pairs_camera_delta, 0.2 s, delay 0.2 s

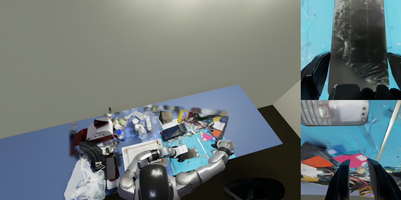R 428 303 1090, -10 24 97, -95 27 -17, 22. L 216 376 1116, 64 34 69, 19 80 -57, 72. Camera 1150, -2 -56 -82

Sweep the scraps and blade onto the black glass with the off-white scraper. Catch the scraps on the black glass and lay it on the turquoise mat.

R: rotation rx=-0.1 ry=+0.0 rz=-0.1 grip=+1 | L: position x=+4 y=+4 z=-2 rotation rx=+1.1 ry=+0.3 rz=+1.6 grip=-13
